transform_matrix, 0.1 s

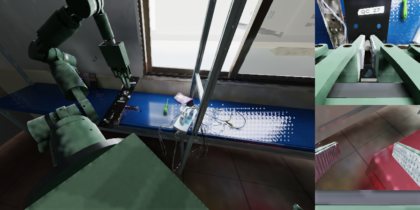R 658 -426 -188, 71 -1 -70, -3 -100 -1, 85. L 340 542 283, 18 7 -98, 53 -85 4, 9. Base. Head 46 40. Camera 93 44 575, 53 56 -64, 71 -70 -1
right matrix: 0.704 -0.027 0.710 0.658 -0.023 -1.000 -0.015 -0.426 0.710 -0.006 -0.704 -0.188; gripper: 0.085
left matrix: 0.830 0.528 0.179 0.340 0.524 -0.849 0.069 0.542 0.188 0.037 -0.981 0.283; gripper: 0.009
base: 0.000 0.000 0.000
head: 0.800 0.697

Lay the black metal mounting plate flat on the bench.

left matrix: 0.838 0.533 0.119 0.381 0.538 -0.843 -0.006 0.531 0.097 0.069 -0.993 0.266; gripper: 0.000
head: 0.798 0.695
